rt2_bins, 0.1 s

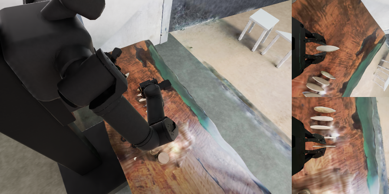R 322 -93 33, 18 -3 -98, -19 -98 0, 16. L 265 225 46, 41 6 -91, 44 -89 14, 30. Camera -21 -528 960, 30 47 -83, 84 -54 0

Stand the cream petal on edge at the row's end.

0 129 130 136 135 128 130 208 134 120 131 120 127 123 203
